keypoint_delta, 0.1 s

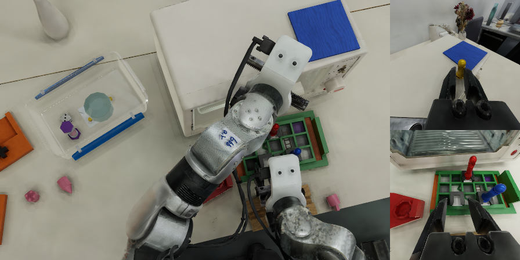R 134 790 140, -14 62 77, 98 0 19, 35. L 152 612 281, 49 40 78, 85 -1 -53, 10. Camera 819, 0 97 26, 100 0 0

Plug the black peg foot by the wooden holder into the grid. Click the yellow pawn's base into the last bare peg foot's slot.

R500498500496499499505499501 L500500500491500505509500494
